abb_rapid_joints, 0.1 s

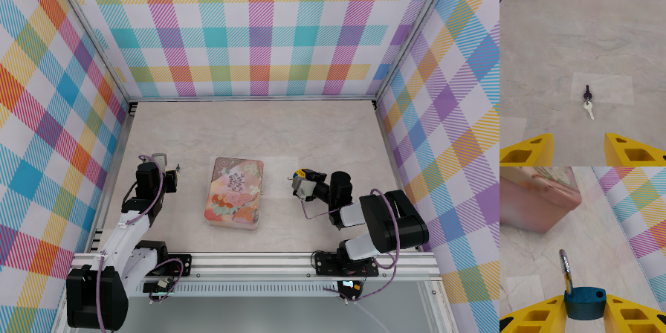R joints 12 85 8 55 -32 -60, 291 -162 90, 68 67 -30, 62 -31 72, 24. L joints -3 51 22 -9 -7 -5, 288 307 124, 80 7 -60, 8 -100 -1, 34. Camera -167 -3 959, 50 1 -87, 0 -100 -1
T_ROB_R: MoveAbsJ [11.6,84.6,8.4,55.5,-32.4,-60.4], vmax, fine, tool0;
T_ROB_R: g_MoveTo 24.4;
T_ROB_L: MoveAbsJ [-3.0,50.8,22.3,-8.6,-6.7,-4.6], vmax, fine, tool0;
T_ROB_L: g_MoveTo 34.3;

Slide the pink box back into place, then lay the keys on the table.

T_ROB_R: MoveAbsJ [6.9,89.1,10.5,58.0,-35.3,-48.6], vmax, fine, tool0;
T_ROB_R: g_MoveTo 13.0;
T_ROB_L: MoveAbsJ [-3.7,49.4,23.1,-8.9,-7.2,-5.0], vmax, fine, tool0;
T_ROB_L: g_MoveTo 34.8;
